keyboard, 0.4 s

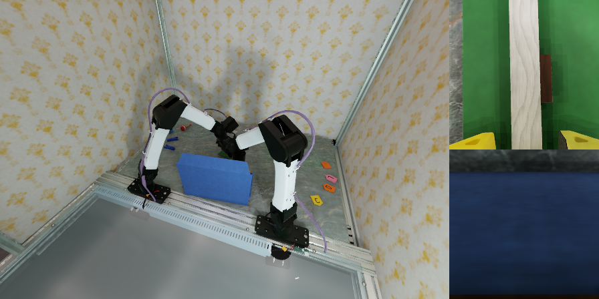R 59 689 572, -1 100 -6, 98 -1 -20, 64. L 22 675 832, 26 87 42, 84 2 -54, 33. Camera 710, 0 64 77, 100 0 0

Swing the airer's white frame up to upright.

R> r22 s1 x1 L> a2 r27 w1
